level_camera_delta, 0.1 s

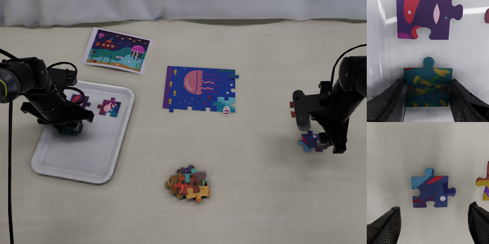R 311 696 346, 3 100 0, 1 0 100, 63. L -277 736 381, 6 100 3, 98 -6 -18, 44. Camera 754, 0 88 47, 100 0 0

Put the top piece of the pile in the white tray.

R497500499500500500499 L500500500500500500496
